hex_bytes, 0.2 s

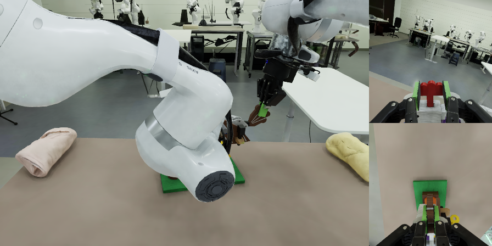R 238 321 714, -18 98 -3, 18 1 -98, 11. L -14 282 654, -19 -1 98, 95 -26 19, 40. Camera 541, 0 45 89, 100 0 0

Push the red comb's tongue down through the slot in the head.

800800800800800800FFF7D58197FB7FE811800FF9
